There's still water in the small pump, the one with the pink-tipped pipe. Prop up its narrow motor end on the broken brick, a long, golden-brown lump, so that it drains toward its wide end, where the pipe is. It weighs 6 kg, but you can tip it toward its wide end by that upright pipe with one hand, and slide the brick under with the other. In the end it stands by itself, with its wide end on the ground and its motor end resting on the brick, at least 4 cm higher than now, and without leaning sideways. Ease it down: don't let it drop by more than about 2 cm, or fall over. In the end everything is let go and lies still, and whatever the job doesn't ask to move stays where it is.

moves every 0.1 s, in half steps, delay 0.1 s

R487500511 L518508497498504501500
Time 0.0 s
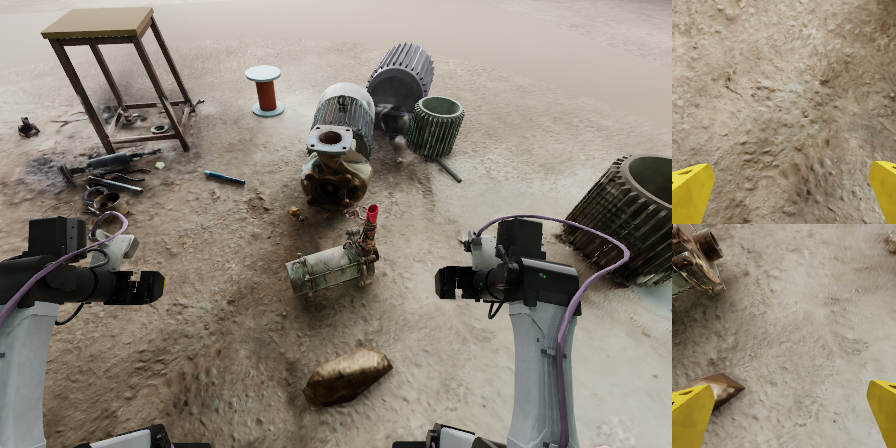C549 R575645334500588548600501500095 L397646331502588548600498500094

R474500523502500499500 L537516495496510501500
R459500539504498500500 L561528492494516500500
R450496553509500501500 L572534486494518500500
R448494560511502500500 L575532484496516501500
R447490565513504500492 L575532484496516501500
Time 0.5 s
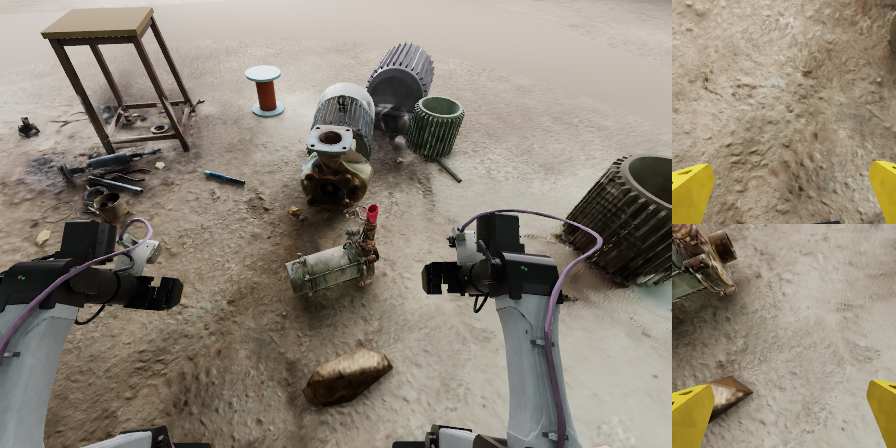C549 R568646339497588548600501504095 L407651331507590544599498488094

R449486568515506499492 L574532487496514501500
R449482568515508501495 L572532488496514501500
R463482555515508501500 L550524490498508501500
R463482555515508501500 L550522490498508501500
R459482556515506499500 L556524490499510503500
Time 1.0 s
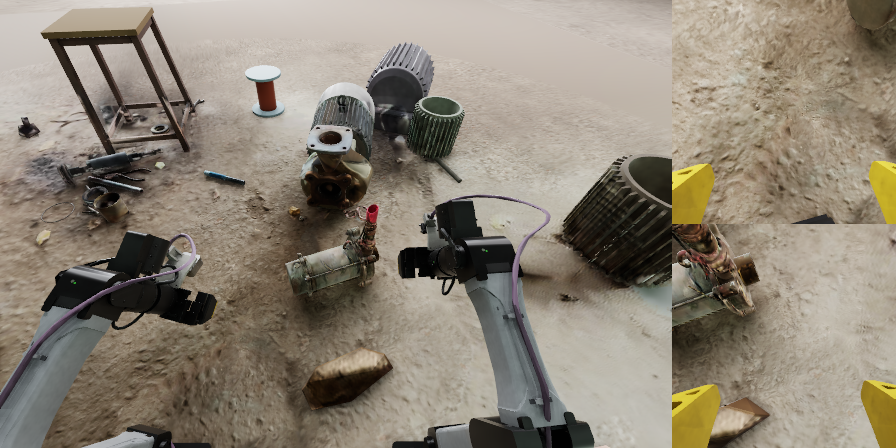C549 R556647349497586551600500505087 L423658328513591538597497474094

R448482567515504501500 L570532488497514503500
R459484556513504501500 L556526490496510501500
R461484555513506501492 L551530494496508501500
R457482557513506500492 L558534495494510502500
R443480564515504501500 L570544493493514503500
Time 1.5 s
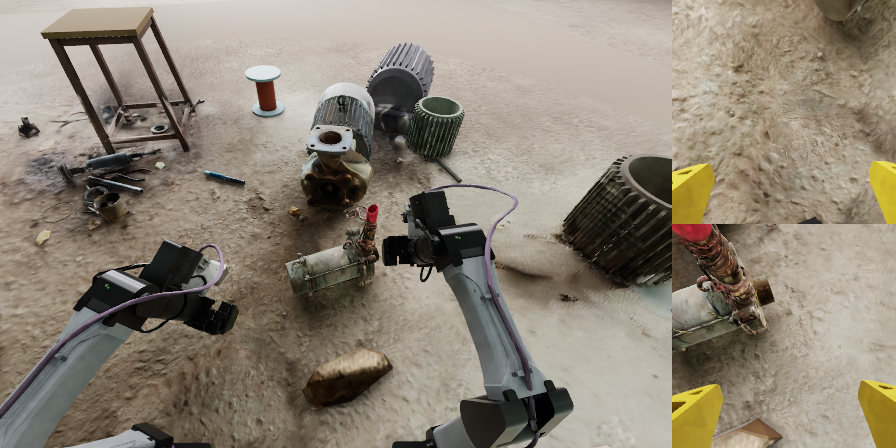C549 R547647358497584554600500505082 L435663326517592535593496464094

R454486554513502500500 L558536495493512503500
R459488550511504500500 L554536497493510503500
R461484551513504500500 L558536495494512502500
R454482558513504501500 L573542490493516503500
R462488546511502502500 L557536491493512505500
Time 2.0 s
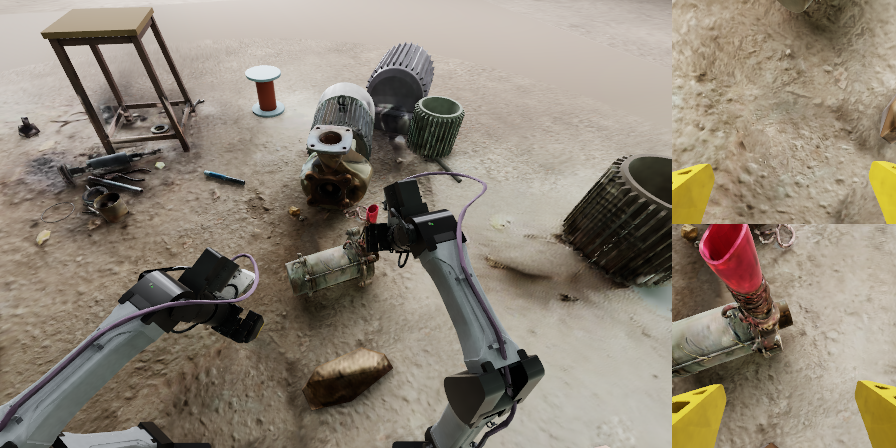C549 R537646368497581558600499507080 L449669325520593529588495453094

R472490538509504501495 L557536493493512505500
R480488531509504501495 L560536494494512502500
R475484531511504500500 L574540491494518502500
R479488525509502501500 L559530493494514502500
R487490518506502500500 L562530494494514500500
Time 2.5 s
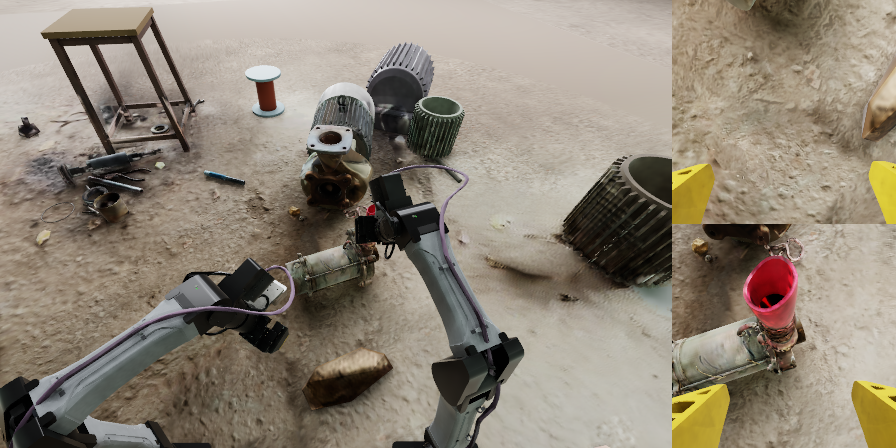C549 R532646374497580560600499507076 L462677323521595522582495443094

R495490515506504500500 L566526494494514500500
R498488511506504500500 L581528493495518498500
R497490510504504500500 L567520492495516498500
R497490510 L566522492495516498500
R497492508 L570522493493516498500
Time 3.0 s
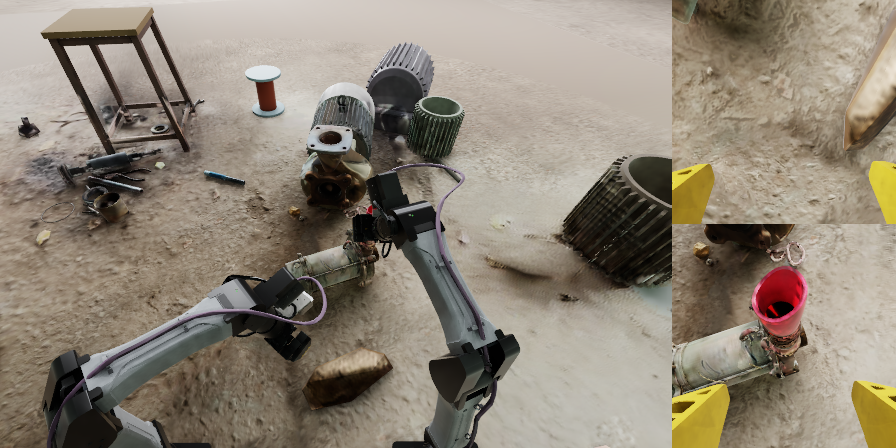C549 R531646375497579562600498506076 L475684321522596516576494435094

R500498504 L584528490493520498500
L566526488493518498500
L565526486493518498500
L569524489493520498500
L584530490491524499500
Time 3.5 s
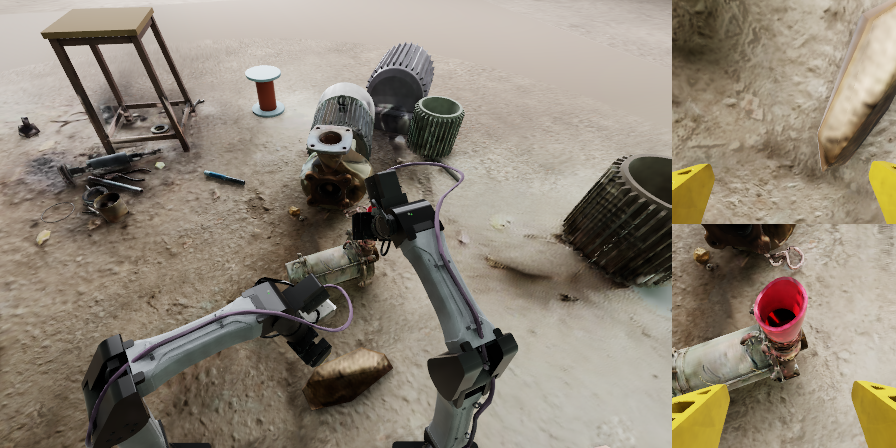C549 R531645376498578562600498505076 L487689320524597511569491428094

L567528485492522501500
L562530483492522501500
L564530482492522501500
L577532484492524501500
L561532481491520504500
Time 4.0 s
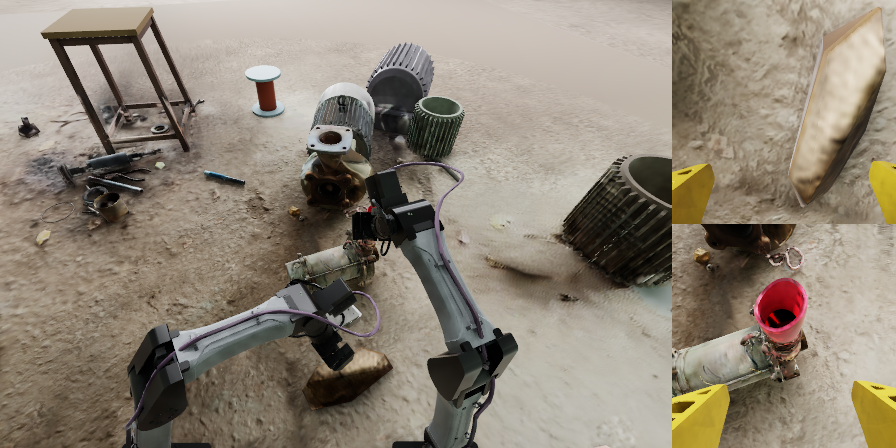C549 R531645376498578562600498505076 L502695320526596505560488421094

L552534478489520506500
L543528479489520506500
L546526480489520506500
L539528479489518506500
L528528477490516508500
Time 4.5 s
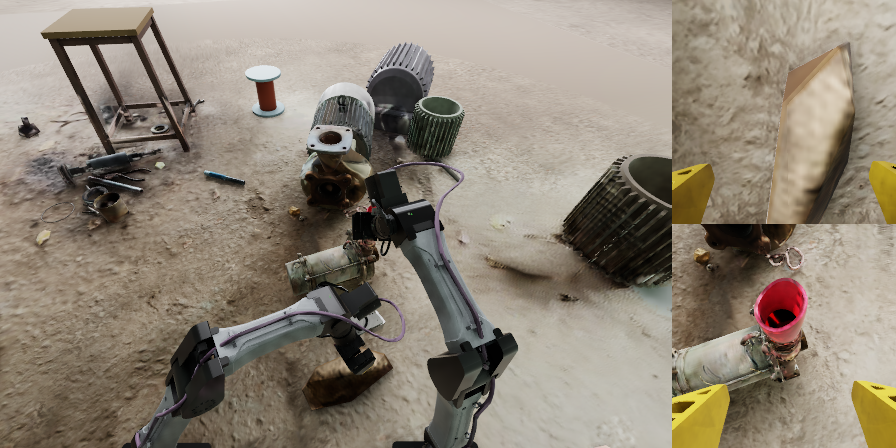C549 R531645376498578562600498505076 L516700319527596499550485415094

L511522479490512508500
L507518480492510507500
L506516483492510507500
L511516483492510507500
L510520481492510507500
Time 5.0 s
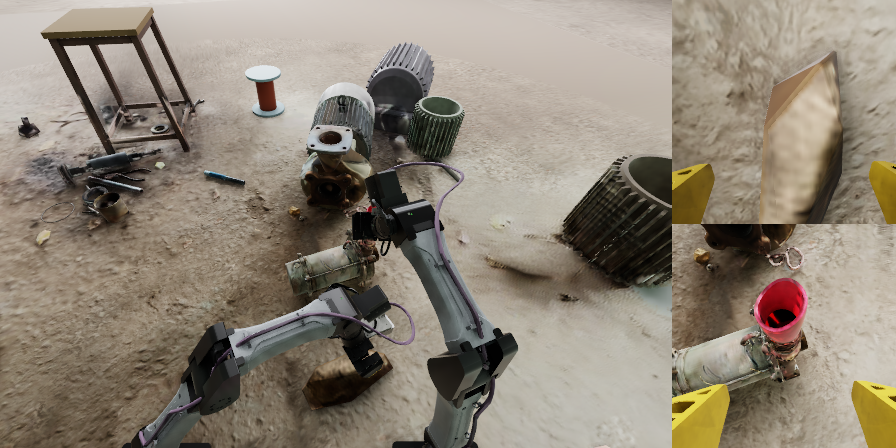C549 R531645376498578562600498505076 L520702318526596497547484413094

L507522480492510507500
L506520481492510507500
L504516481492508507500
L500514483492506507500
L494514483492506507500
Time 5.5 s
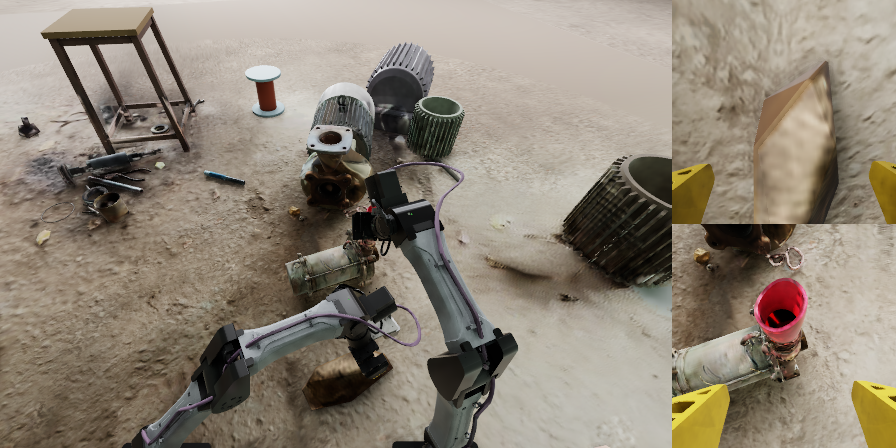C549 R531645376498578562600498505076 L523703318526596495544484412094

L494512483494506507500
L492514484494504507500
L492512484494504507500
L493512488493504505500
L495510491495504504500
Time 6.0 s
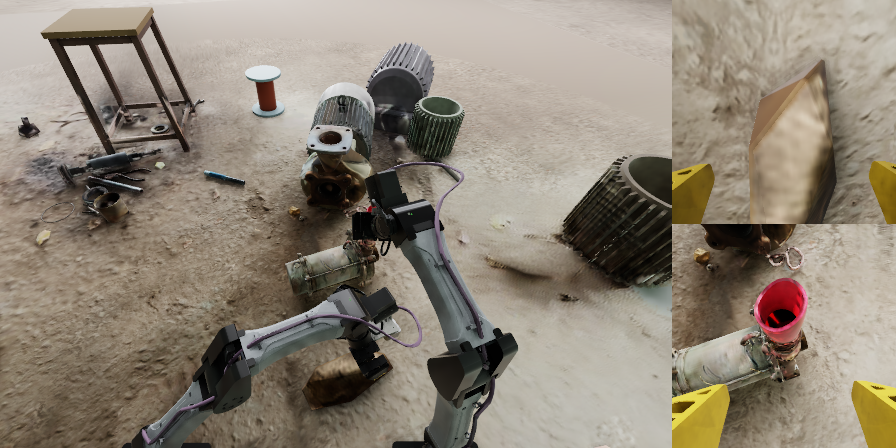C549 R531645376498578562600498505076 L523704317525597494543483411094

L498504494
hold
L503496501
L503496501
L501496502
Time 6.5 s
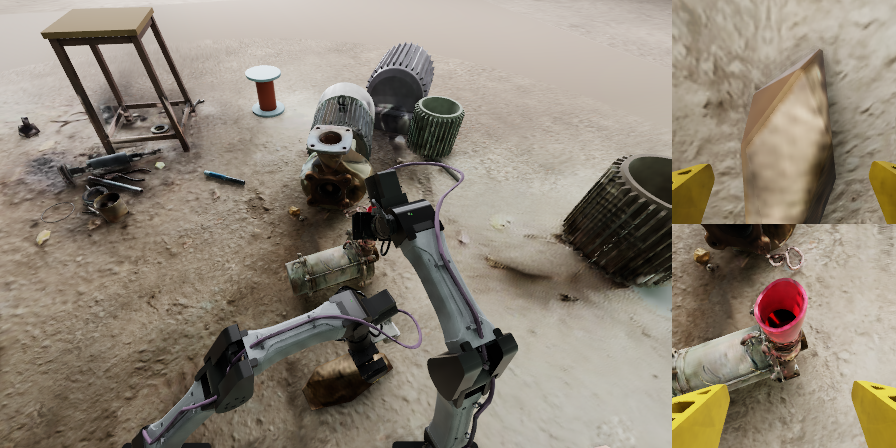C549 R531645376498578562600498505076 L523705316523597491542482411094

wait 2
R497506514500500500494 L504512500499498503500
R495510527500500500494 L508526499498498505500
R492518546500500500487 L511546496495498510500
R491522550500500500490 L508560493493496515500
R492522548500500500494 L505560490493496515500
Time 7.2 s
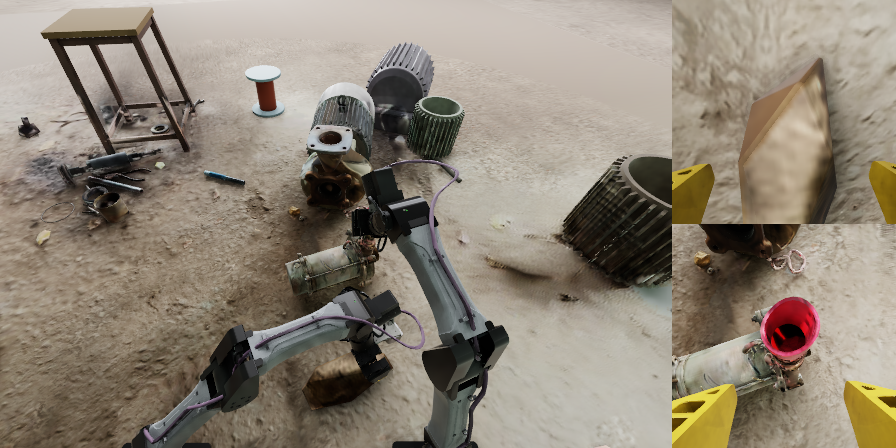C549 R529647380498578562600499505064 L525708316523597491542482411094

R496514536 L499546492494496513500
R501508530501500502494 L498532494496494512500
R500504523501500502494 L499524498497494510500
R501506521 L500524500497494510500
R501510519 L492528497495496510500
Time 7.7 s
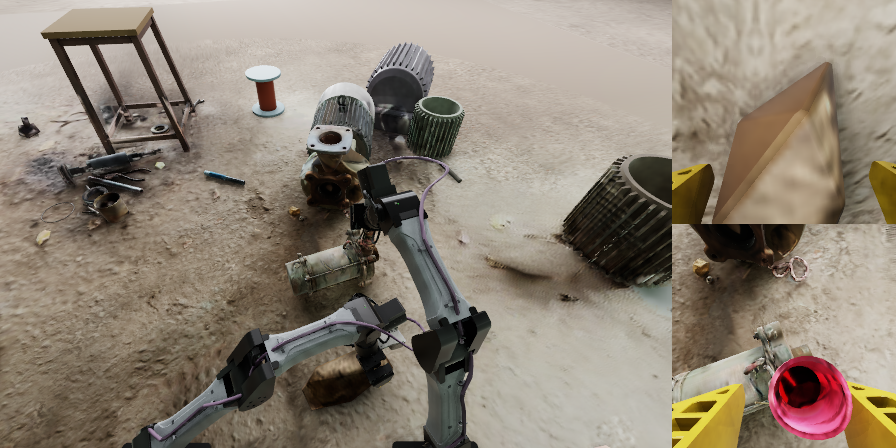C549 R527649387498577563600499505056 L527715315518598488543481412094

R502510510 L490524497497496510500
R503510503497498497460 L490518495497496510460
R505508496495498498460 L493510498498496507460
R502506495496498500462 L493508498500496504460
R496506495496496501472 L493508498500496504460
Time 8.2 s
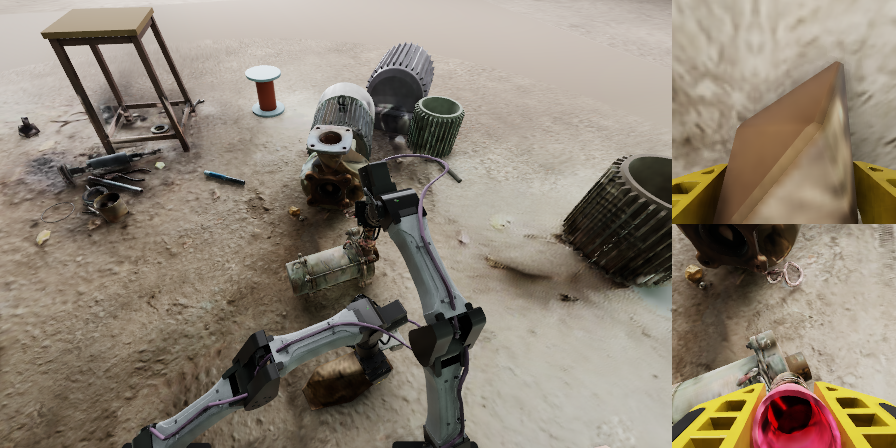C549 R529650390500577564600497503029 L527718315515598487544482412070

R496506495496496501472 L492508497500496504460
R496506495496496501472 L493508498500496504460
R496512495 L493510498
R496518495 L493512498
R495524493 L493514498
R493524494 L493514498
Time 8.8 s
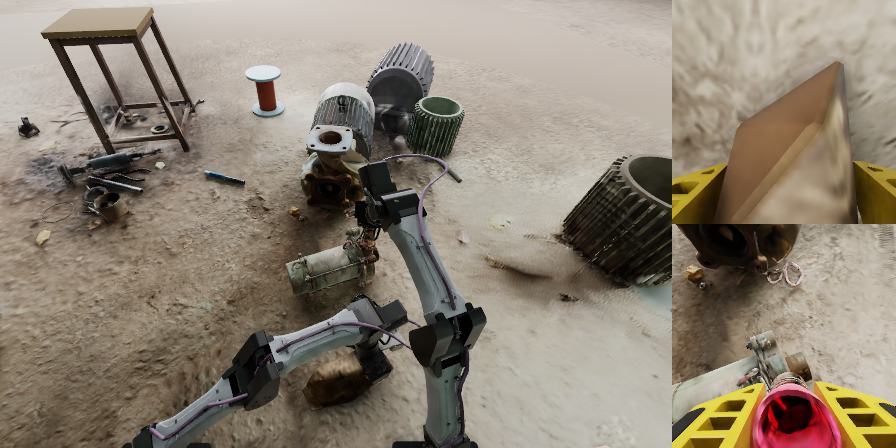C549 R529650390500577564600498503029 L527718315515598487544482412070

R493524494494496500490 L495514498
R495524493492498501490 L493514498500496504490
R496524495492498501490 L493514498
R498524494492498501490 L493514498
R495524493492498501490 L493514498500498504490
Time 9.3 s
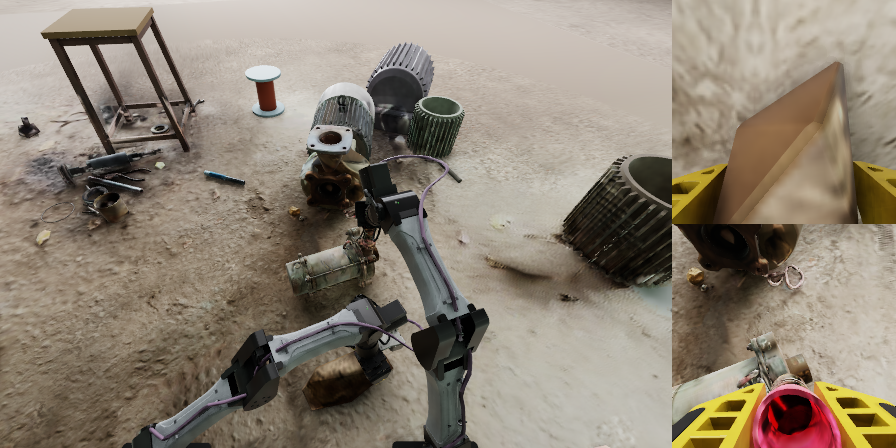C549 R529650390500576565600498503029 L527718315516598487544481412070

R495524493494498500490 L493514498500498504490
R495522493492498501490 L493514498500498504490
R498522494492498501490 L493514498500498504490
R498522494492498501490 L493514498498498505490
R495522493492498501490 L493514498498496507490
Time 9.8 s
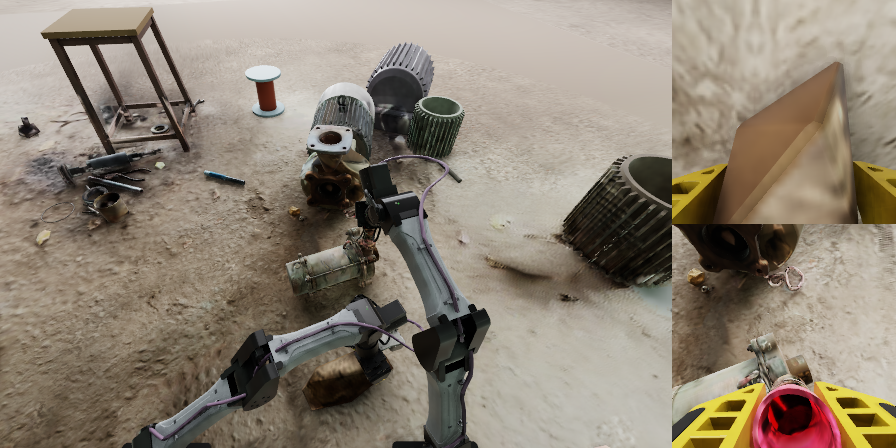C549 R529650390500575566600498503029 L527718315516598487544481412070

R514548491482506498490 L493514498498498507490
R533572490474512495490 L493514498500498504490
R533574490474514493490 L493512498500498504490
R545600483463518493490 L500500500500498500490
R562624479454522492490 L507486502502498495490
R564626478452524492490 L507484502
R571630479452524497490 L520458507506500487490
R571630479452524497490 L520458507506500487490
R569628480452524497490 L520458507506500487490
R576628480450524498490 L533432513510502477490
R573628479450524498490 L533432513510502477490
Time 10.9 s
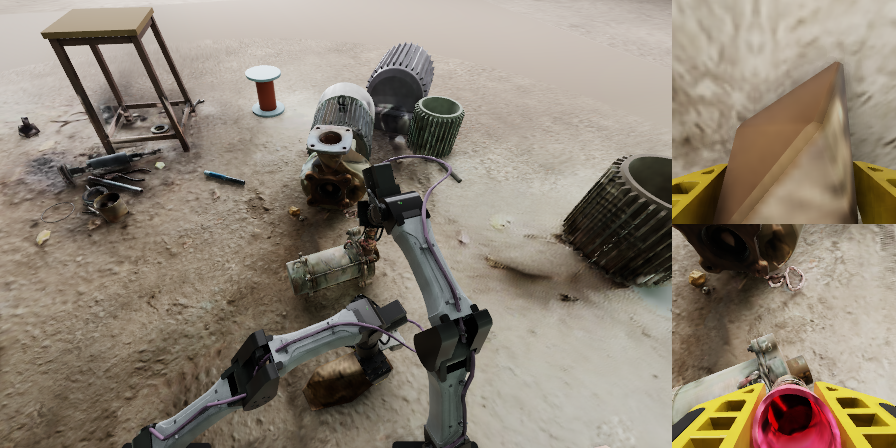C549 R530650391498575566600500503029 L527718315516598487544481412070

R571632478449524496490 L533434513509502478490
R567632475448524494490 L530434510509502479490
R563632474450524493490 L530434510509502479490
R562632472450524491490 L530434512509502479490
R563632474450524491490 L530434510509502479490
R563630474450524493490 L528434511509502479490
R563632474450524491490 L528436511509502479490
R562632472450524491490 L528438511507502480490
R562632472450524491490 L528438511507502480490
R562632472450524491490 L525440510508500482490
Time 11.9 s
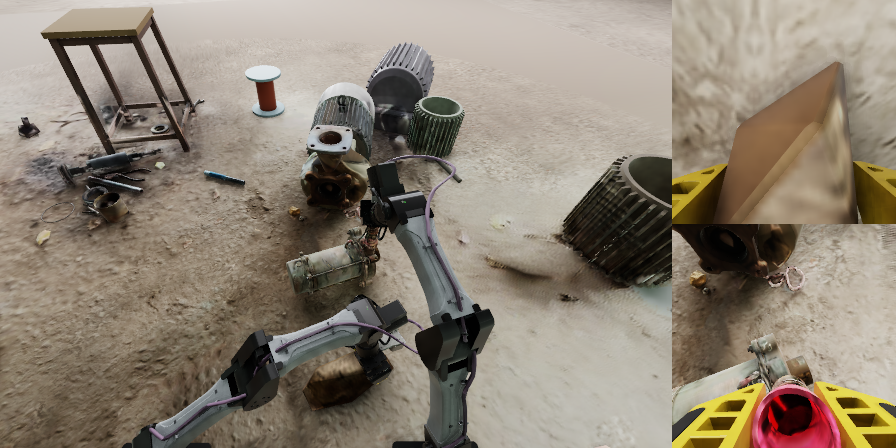C549 R531650391497576565600502503029 L527717315517598488544481412070

R562632472450524491490 L518448508507500485490
R563632474450524491490 L508462505503500490490
R500500500500500500490 L500500500500500500490
L500500500500500500490
R504504499 L497510499
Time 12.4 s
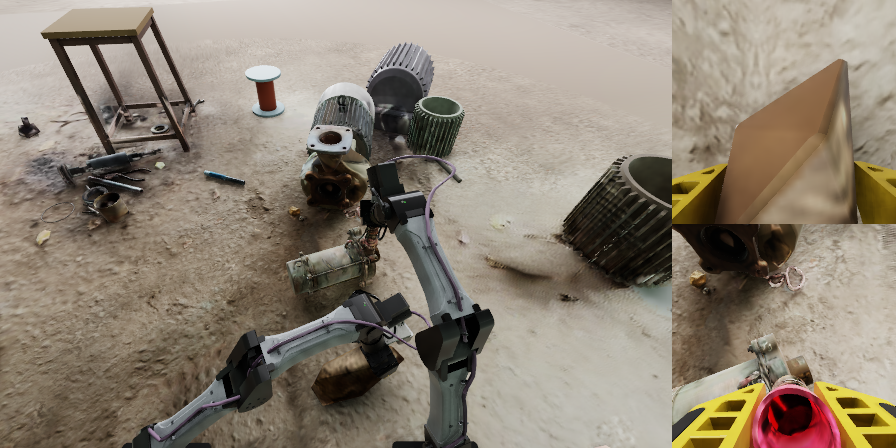C549 R531650391497576565600501505029 L532709317526596493542482411070

R515508501497506503490 L497512499
R520508503496510506490 L497512499
R520508503496510506490 L497512499
R534514506494518507490 L496512500
R551522511493526509490 L497512499
R565528514490532512490 L497512499
R579534517489536515490 L497510499
R591538521486538518490 L490512502500506504490
R599542525482538522490 L484514504500512504490
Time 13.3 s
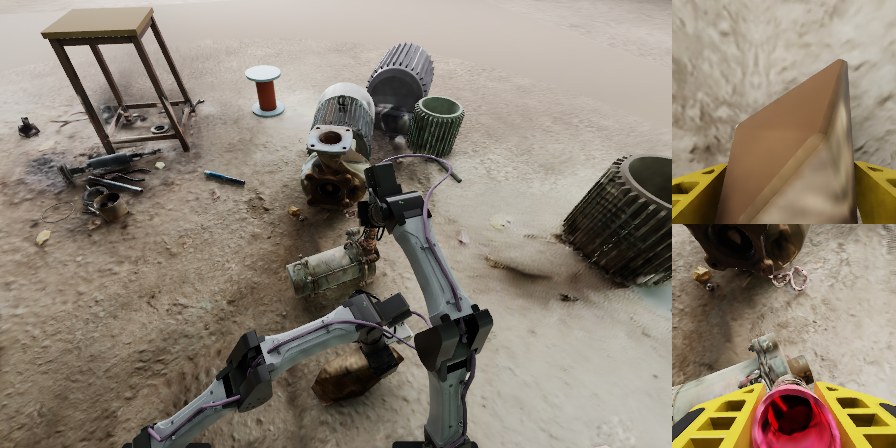C549 R531650391495576565600501507029 L532709317526596493542482411070

R604544525481536524490 L472518511500524506490
R605546522480532527490 L458522514504536509490
R605550522479530529490 L442528522505548513490
R602552521477528530490 L428534531506554517490
R600552520476524528490 L422536536507558519490
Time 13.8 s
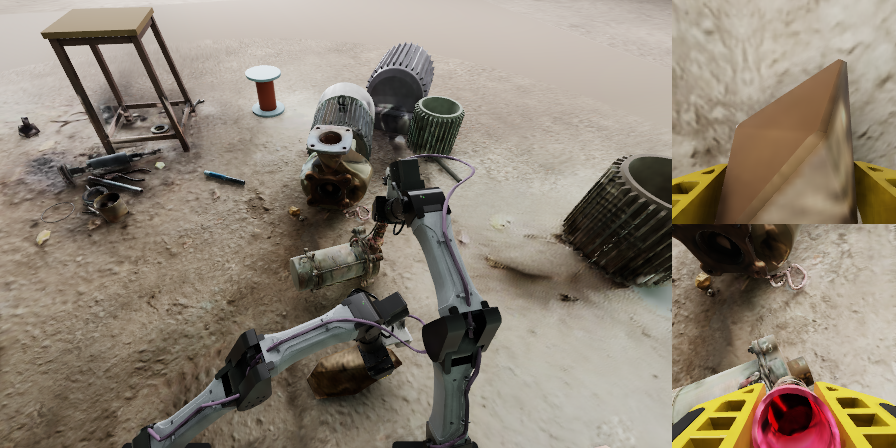C549 R540652395486577562599513505029 L530709317525596489528482406070

R594554516476522528490 L418536533505562519490
R586552512478518526490 L418538527505564519490
R579552511477516524490 L418540520504566522490
R572550509478514521490 L416542517503564525490
R564546506479512519490 L417538518503564525490
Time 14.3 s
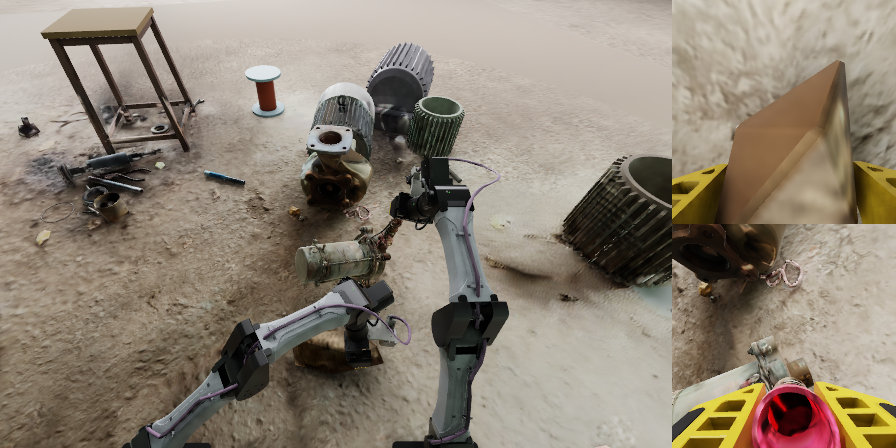C549 R552656400475577558596529502029 L520712324516598486497487401070

R551540500482512513490 L416542521503564525490
R541536495484512508490 L415544524503562525490
R531532492484512504490 L412546522502562527490
R526528490485510501490 L410544523502562527490
R524528491485510501490 L413536524500562523490
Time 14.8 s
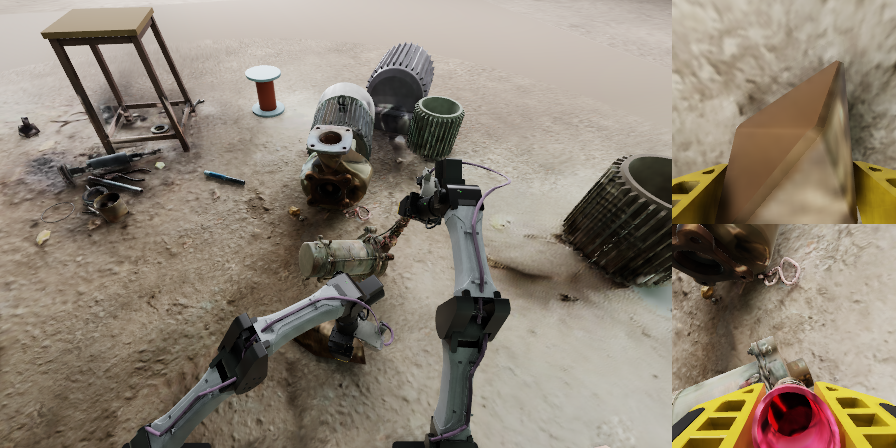C549 R556658401470577557593536500029 L512714330508599487465491407070

R524528491485510501490 L413532524500562523490
R524528491485510501490 L415524524501560519490
R524528491485510501490 L416516527500560517490
R522526490487510500490 L418518531502562516490
R518522491489510500490 L419518535502562516490
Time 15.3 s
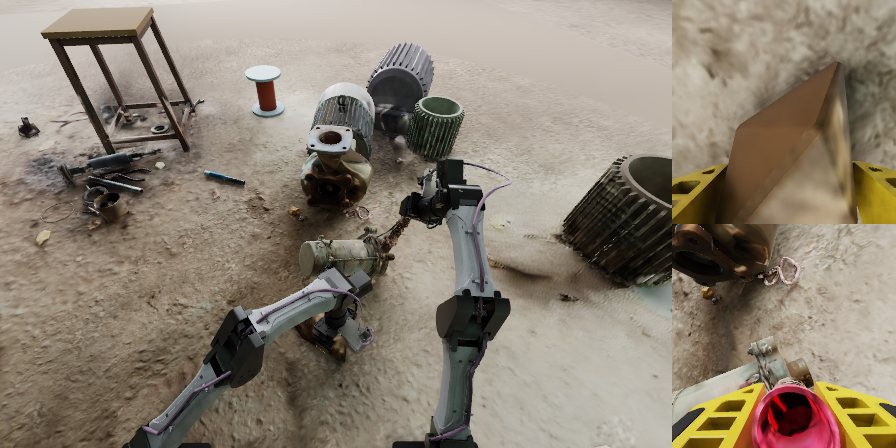C549 R557659402469577556593537500029 L503716335501599488437491423070

R516522492489510498490 L419518535502562516490
R515522490489510498490 L421518534501562519490
R515522490489510498490 L422518532501560519490
R515520490489510498490 L426518530501558519490
R515520490489510498490 L436518518500544517490
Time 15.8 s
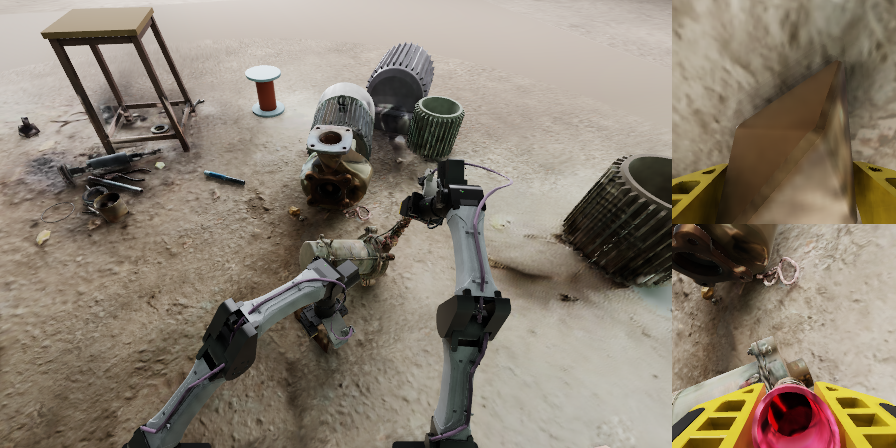C549 R558659402469577556593538500029 L495716343497600491416493446070

R515520490489510498490 L443520513498536518490
R515520490489510498490 L448520509498530518490
R515520490489510498490 L454528502499522520490
R515520490489510498490 L456534497501514519490
R515520490489510498490 L459534494501510519490
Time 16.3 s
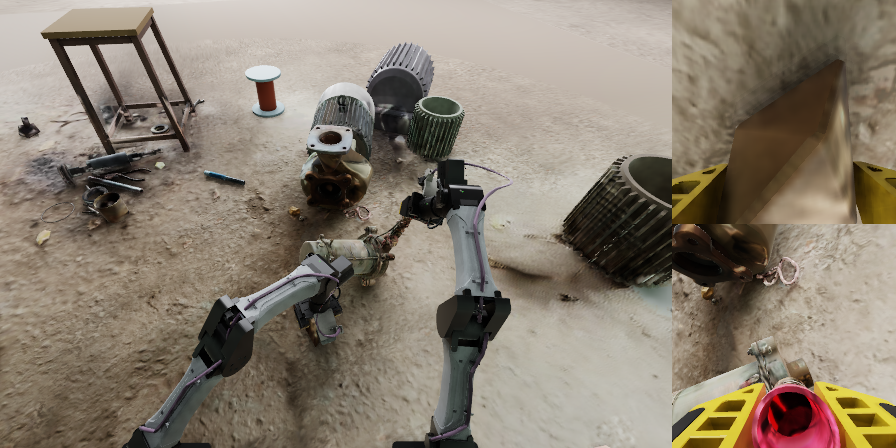C549 R558659402469577556593538500029 L492716346495600494408493461070

R515520490489510498490 L460536490497506520490
R515520490489510498490 L456536485494502524490
R515520490489510498490 L454538481492502524490
R515520490489510498490 L450538476488500526490
R515520490489510498490 L447538473486500526490
R515520490489510498490 L447538473486500526490
R515520490489510498490 L447538473486500526490
R515520490489510498490 L447538473486500526490
R515520490489510498490 L447538473486500526490
R515520490489510498490 L449538472486500526490
R515520490489510498490 L449538472486500526490
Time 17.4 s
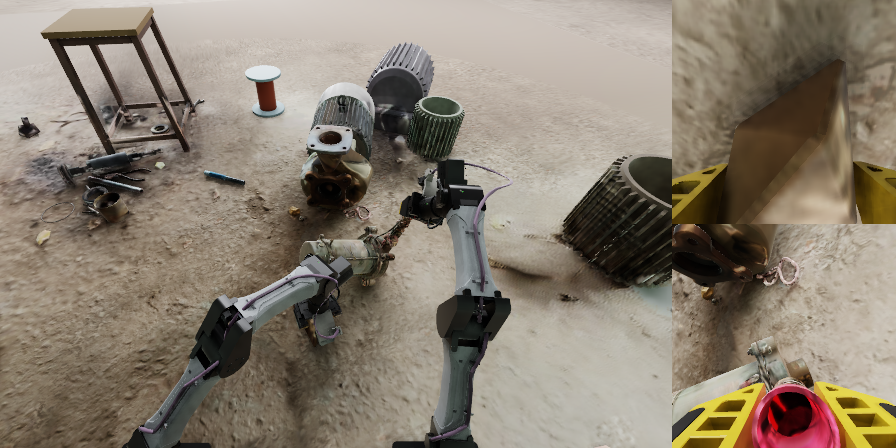C549 R558659402469577556593538500029 L491716346495600495407494463070

R515520490489510498490 L451536473488500524490
R515520490489510498490 L459532477488498519490
R515520490489510498490 L474526482490498512490
R515520490489510498490 L488522490492498507490
R515520490489510498490 L496520495494498502490
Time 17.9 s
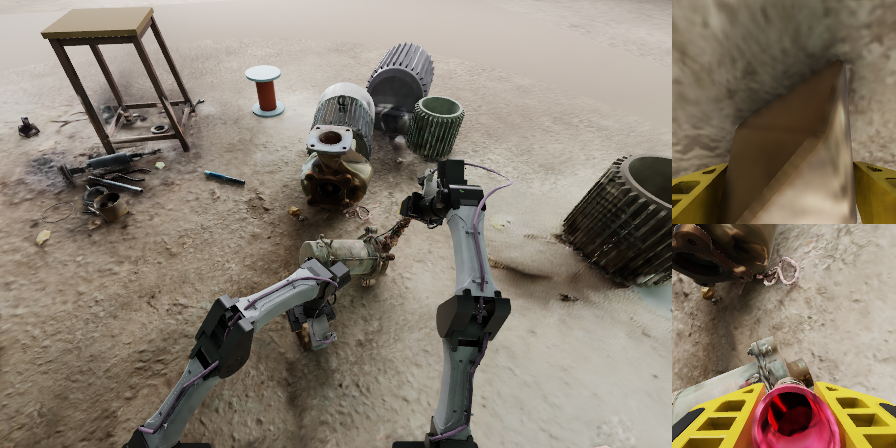C549 R558659402469577556593538500029 L485717343485599493408483464070

R515520490489510498490 L496520495494498502490
R508516488490510495490 L498520494494498502490
R500512487491510493490 L498520494494498502490
R488502485493510488490 L496518495494498502490
R475494484496510484490 L496518495494498502490
R470486482499510481490 L498518494
R465484481500510478490 L498518494
R470486483500512483490 L498518494
R483492489500512487490 L498516494
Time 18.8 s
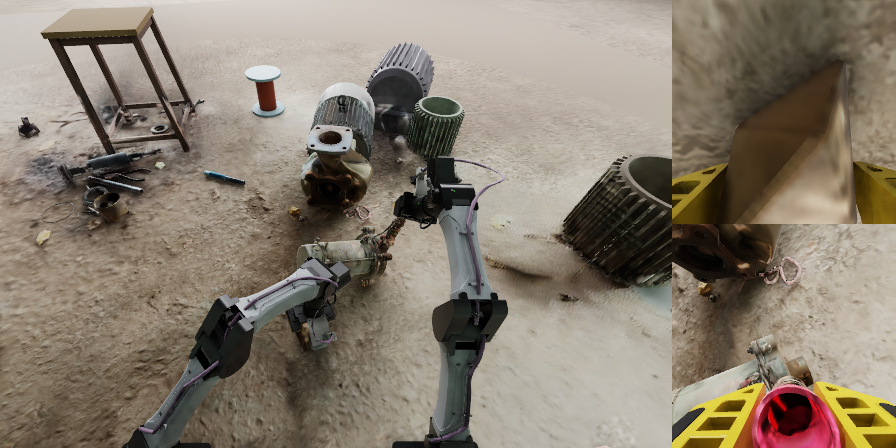C549 R552656400475578557596530502029 L485717343485599493408483464070

R489496493499512492490 L498516494
R497500497499514496490 L498516494
R499500498499514498490 L499516496496500501526
R501500497497514499490 L499516496496500501526
R506500498497514499490 L499516496496500501523
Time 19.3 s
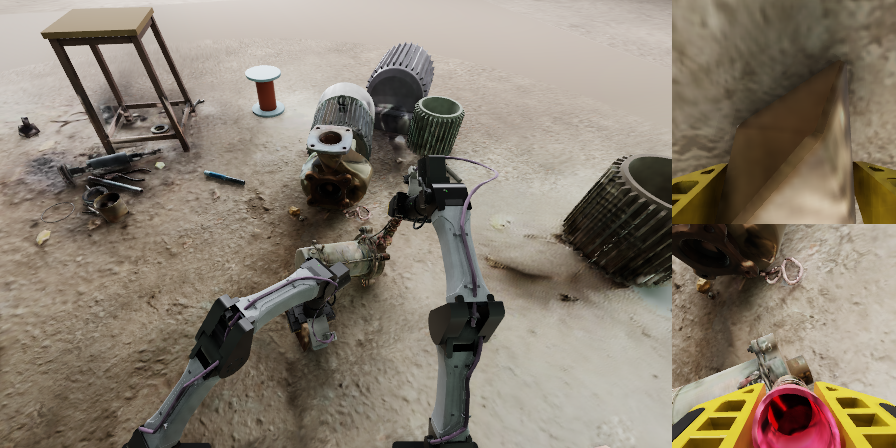C549 R549655399478579558597525503029 L485718343484598492409482463082

R504502499497514499490 L503502497
R502502499498512501490 L510490498504506499500
R504502500498512501490 L508490499504506499500
R504502500498512501490 L512476498504504499500
R504502499498512501490 L516460496504504499500
R506502500498512501490 L521432488504506499500
R506502500498512501490 L528412483505506496500
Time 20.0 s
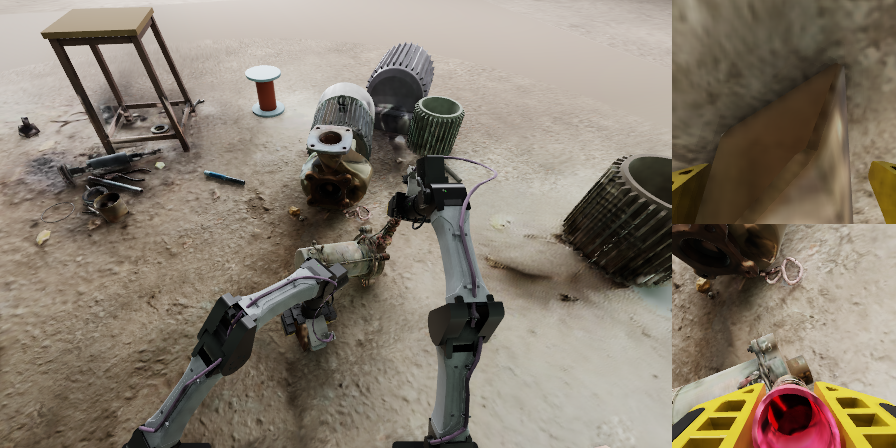C549 R549654398478579558597525503029 L484719343483598489410480461094

R506502500498512501490 L526420477504506499500
R506502500498512501490 L518430463
R506502500498512501490 L512438457
R506502500498512501490 L507444457
R508502499498512501490 L509438462505504496500
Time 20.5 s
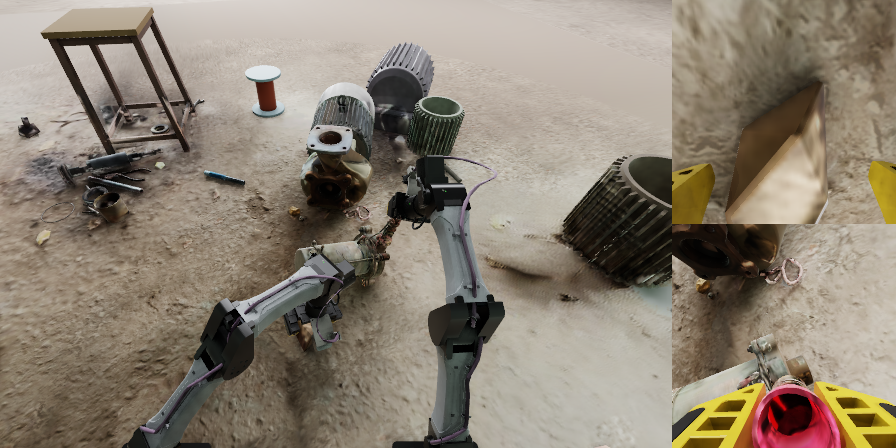C549 R549654398478578558597525502029 L487711338481597488410478462094

R509502501498512501490 L510432470508504493500
R508502499498512501490 L513434482509504490500
R506502500498512501490 L511440483509504490500
R506502500496512501490 L509446484508504493500
R508502499496512501490 L510448481508506493500
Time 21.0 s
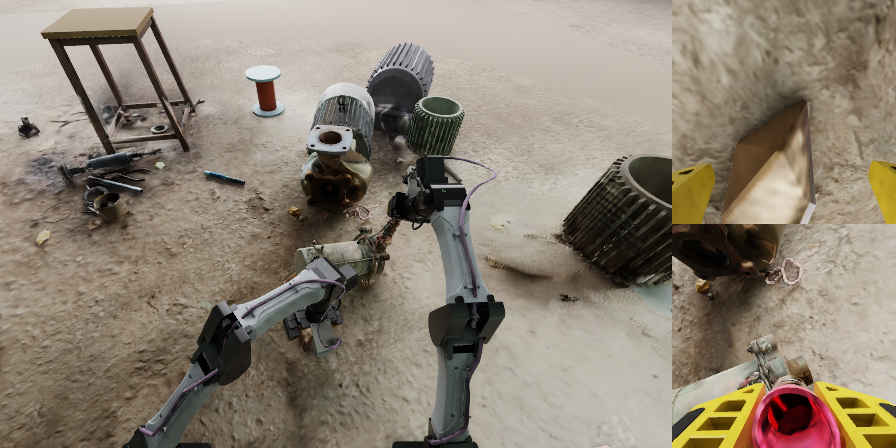C549 R549654398479578558597525502029 L487708334481597487411477461094

R508502499496512501490 L512446481510506492500
R506502500498510501490 L512444481509506490500
R505502502499508503490 L511444485509506490500
R505502502499506503490 L512448491509506490500
R505502502 L509454495510506492500
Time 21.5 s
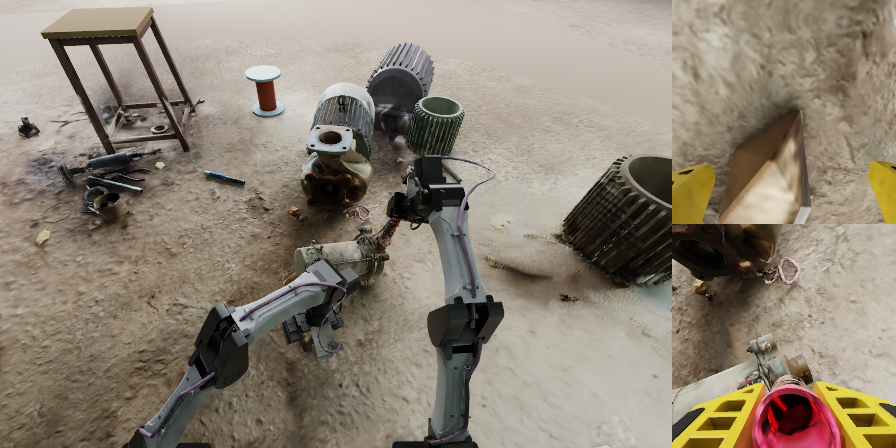C549 R548654398481579558597524500029 L487706331480597487411477461094

R505502502 L509456495510506492500
R505502502 L509456496510506492500
R505502502 L509456496509506490500
R503502503 L510458498508506493500
R505502502 L504472500507504495500
